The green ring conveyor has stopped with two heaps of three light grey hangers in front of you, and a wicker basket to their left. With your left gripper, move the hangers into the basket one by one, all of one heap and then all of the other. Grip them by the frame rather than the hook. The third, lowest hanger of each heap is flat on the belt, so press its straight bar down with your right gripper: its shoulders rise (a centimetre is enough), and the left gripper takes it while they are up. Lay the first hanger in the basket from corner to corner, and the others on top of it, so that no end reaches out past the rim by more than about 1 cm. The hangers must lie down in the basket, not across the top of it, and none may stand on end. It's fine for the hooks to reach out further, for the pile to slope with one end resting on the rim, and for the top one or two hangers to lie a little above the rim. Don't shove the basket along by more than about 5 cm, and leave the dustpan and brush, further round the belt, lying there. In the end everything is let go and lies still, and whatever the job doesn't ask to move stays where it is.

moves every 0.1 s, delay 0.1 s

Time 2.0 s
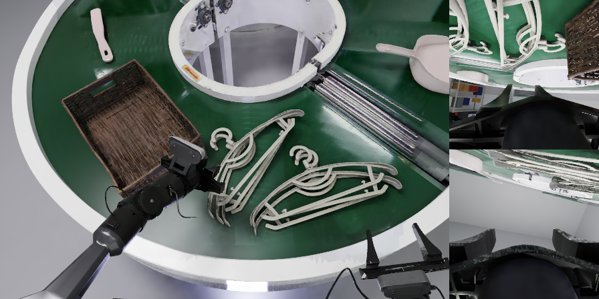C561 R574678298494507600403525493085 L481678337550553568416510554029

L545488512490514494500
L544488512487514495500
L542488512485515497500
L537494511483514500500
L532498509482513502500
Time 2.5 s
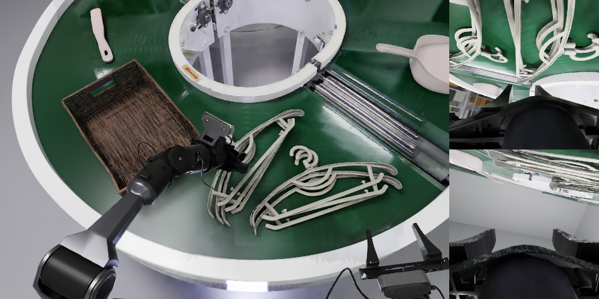C561 R574678298494507600403525493085 L496684348558566548425521563029

L524504505483510503500
L519503501485508503500
L514493494490506501500
L512487490494505499500
L512483487497504498500
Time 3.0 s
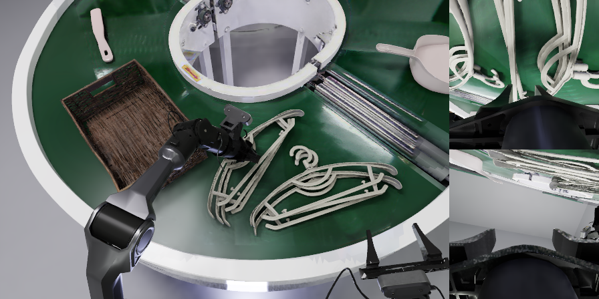C561 R574678298494507600403525493085 L500697354553579530426526562029

L512481487498504497500
L511479487498504496500
L511475488499504496500
L511472488500504496500
L511470488500504496500
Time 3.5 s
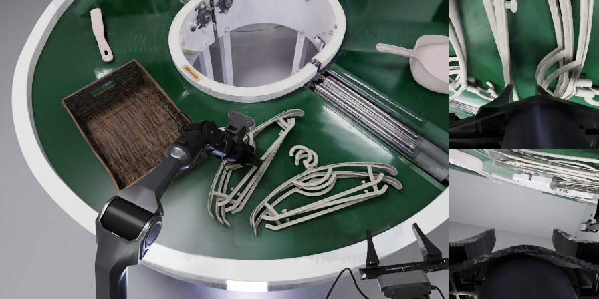C561 R574678298494507600403525493085 L501705354550583526426526561029

L511470488500503495500
L510470489500503495500
L510470489500503495500
L510467489500503495500
L510464489501503495500
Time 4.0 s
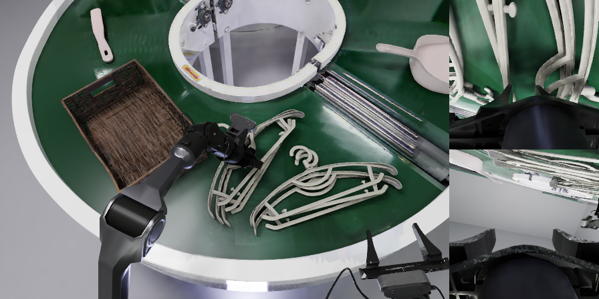C561 R574678298494507600403525493085 L501708354549584524426526561029

L510462489501503495500
L509462489501503495500
L509462488501503494500
L509462488501503494500
L508464489501503495500
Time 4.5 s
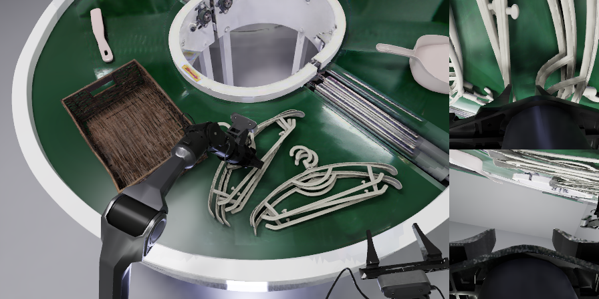C561 R574678298494507600403525493085 L502707353549584524426527561029

L507471491501502496500
L504481495501501497500
L502492498
hold
hold
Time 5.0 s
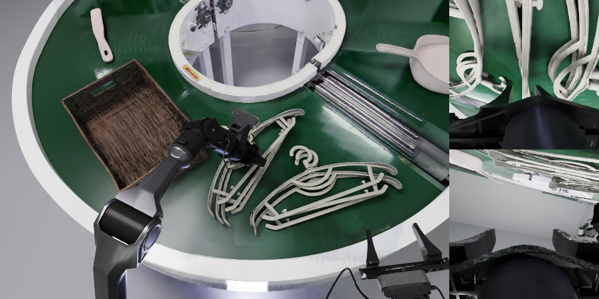C561 R574678298494507600403525493085 L504699351554581524428529563029

hold
L501509500
L503515500500500501500
L503519501
L504521501
L503521501
L502519501
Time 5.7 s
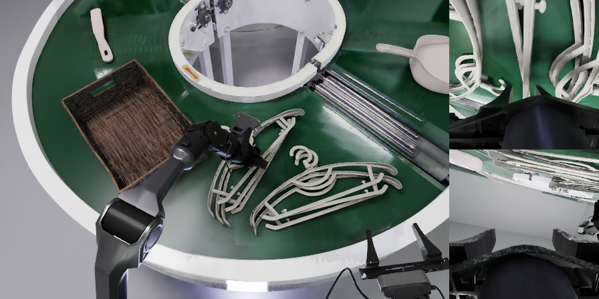C561 R574678298494507600403525493085 L505702351554581524428529563029

L502518501
L501514501
L501514501
L501515500
L501515500
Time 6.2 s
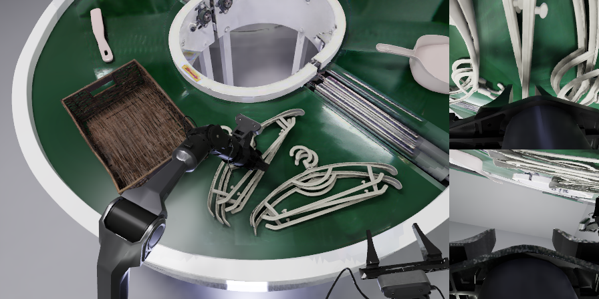C561 R574678298494507600403525493085 L506705351554581524428529563029

L501513500
L500511501
L499509501
L499509501
L499509501
L499508501
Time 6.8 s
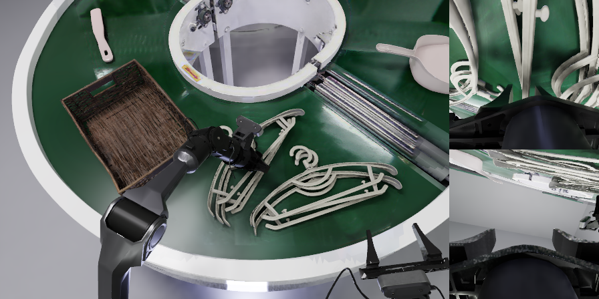C561 R574678298494507600403525493085 L506707350554581524428529563029

L499507500
L500504500
hold
hold
hold
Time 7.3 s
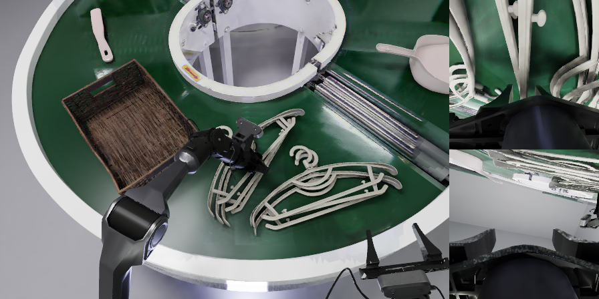C561 R574678298494507600403525493085 L506709350553581524428529563029

hold
L500500500500500501471
L500500500500500501471
L500499500500500501486
L499499501500500500491
L499499501500500500491
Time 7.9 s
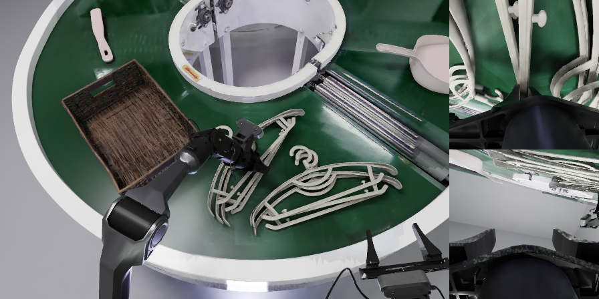C561 R574678298494507600403525493085 L506709350553582524428528564010

L500499500500500500491
L500488500
L500477500
L500461499
L500447498501500501491
L500441497504495506491
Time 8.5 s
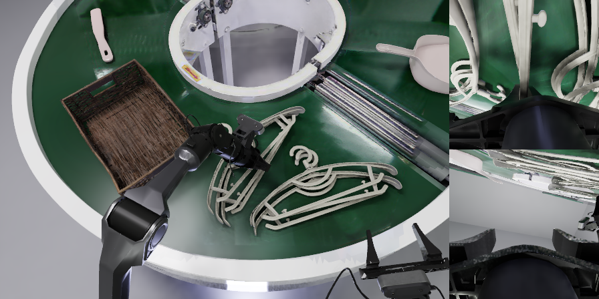C561 R574678298494507600403525493085 L506701351552583523427528563010

L500442496505490512491
L491454502507485514491
L480465509508483513491
L468475517509484511491
L460480524510484510491
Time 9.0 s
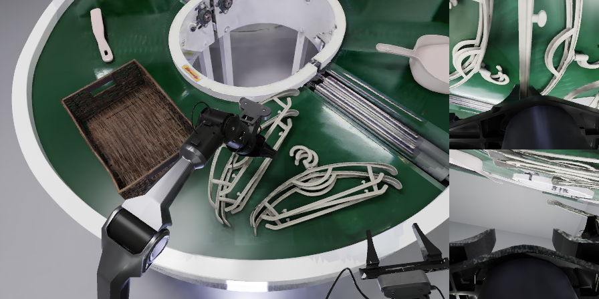C561 R574678298494507600403525493085 L505686351534588534416512553010

L456482527510486509491
L454483528510486509491
L453483527510487509491
L452483526510488509491
L451482525510488509491
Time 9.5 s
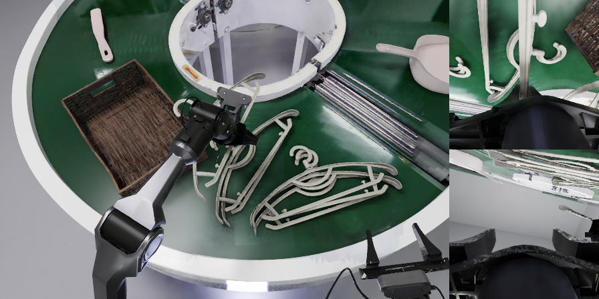C561 R574678298494507600403525493085 L489683360515587547407497536010

L451482524510488509491
L450482523510489509491
L448483521510489510491
L448483520510489510491
L447484519510490511491
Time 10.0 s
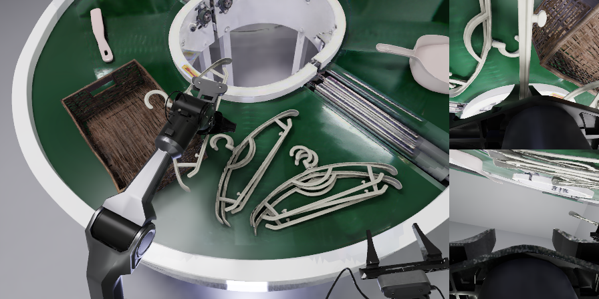C561 R574678298494507600403525493085 L473680368500584554403486521010

L446484519510490511491
L447484518509490511491
L446483517510490511491
L445482516510491512491
L445482514509491512491
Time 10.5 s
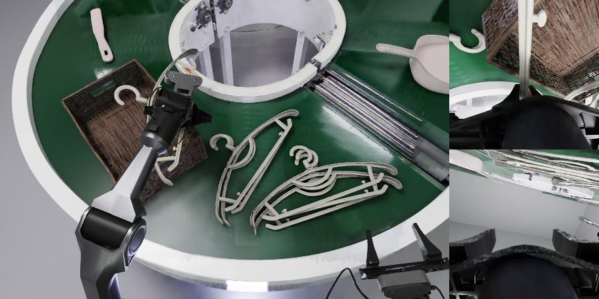C561 R574678298494507600403525493085 L455678373484580558403476506010

L445482513509492512491
L444481511509492513491
L444481510509492513491
L447481509508492513491
L452481507508493512491
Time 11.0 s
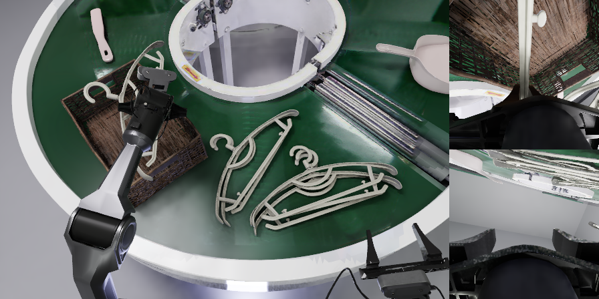C561 R574678298494507600403525493085 L440676376471575559405468495010

L458482506507495512491
L464483505506496511491
L468483505506497510491
L472484505505498510491
L477485505505499509491
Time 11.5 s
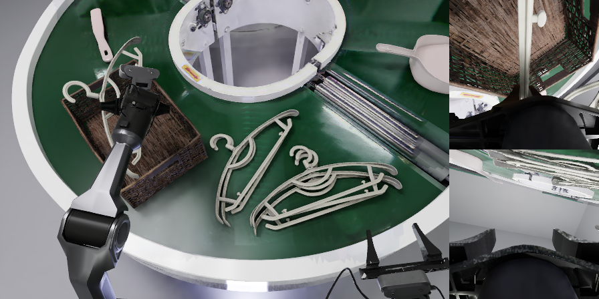C561 R574678298494507600403525493085 L429674377463572559408463487010

L479485504505499509491
L479485504505499509491
L478485504505499509491
L477485504505499509491
L476485503505498509491
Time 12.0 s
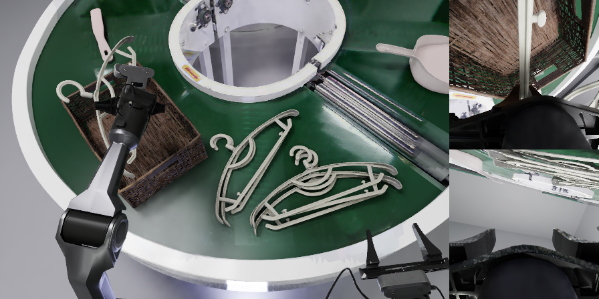C561 R574678298494507600403525493085 L426673377460570559409461485010

L480485503505499509491
L483485503504500508491
L485486504504500508491
L486486504504500508491
L486486504504500508491
L486486504504500508491
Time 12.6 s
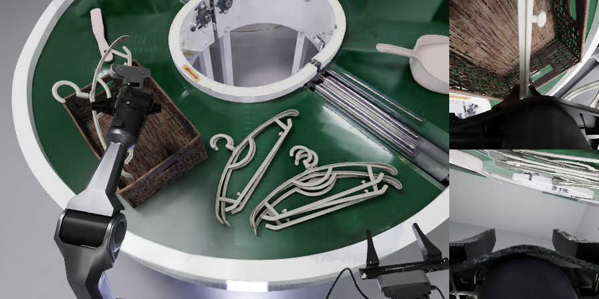C561 R574678298494507600403525493085 L423673377458569559410460483010

L488487503504500506491
L491490502503500505491
L495494501502500503491
L498499500
hold
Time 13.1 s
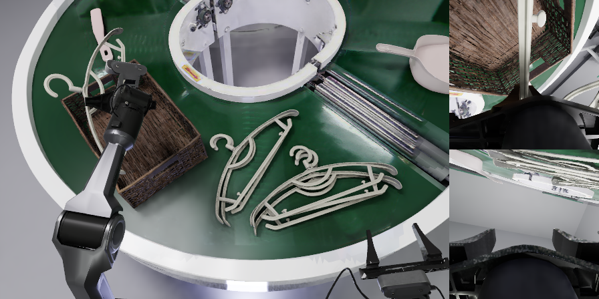C561 R574678298494507600403525493085 L420669378454564562413455482010

hold
hold
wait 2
L500515501
L500530502
L500537502499500499491
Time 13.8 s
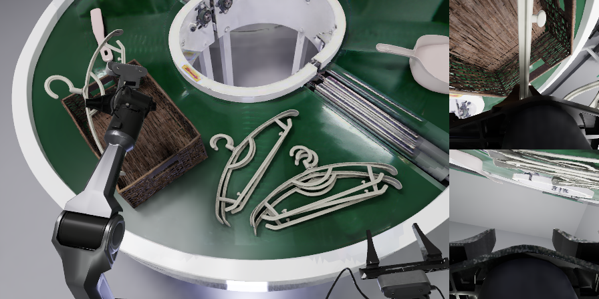C561 R574678298494507600403525493085 L420672378454564562413455482010

L501540499
L501543496
L500540495
L500540496
L500541497
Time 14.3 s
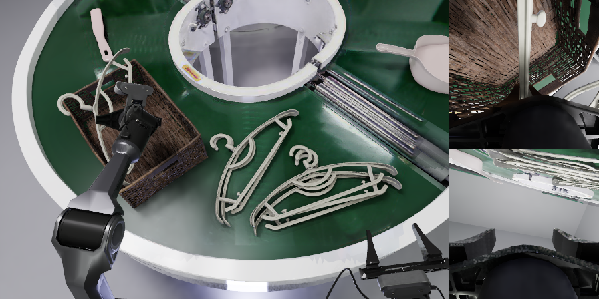C561 R574678298494507600403525493085 L420687377455564562412456482010

L499536498
L499536499497500500491
L499535499496500500491
L499533500493499500491
L497531500490498500491
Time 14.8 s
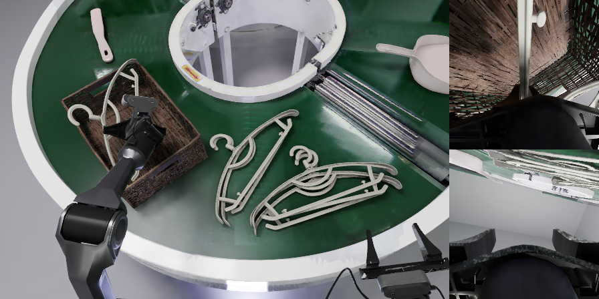C561 R574678298494507600403525493085 L420700377457564563412456484010

L496527500488497500491
L497525498486498500491
L498527495485499501491
L499523494487499500491
L499516494491499500491
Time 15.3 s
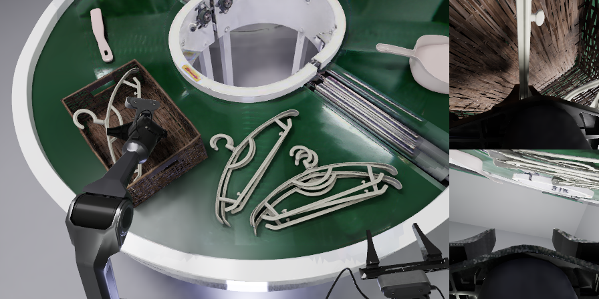C561 R574678298494507600403525493085 L419707378456571555411456486010

L500513495492499500491
L500513495491500500491
L500512495492500500491
L500512495492500500491
L501512495492499500491
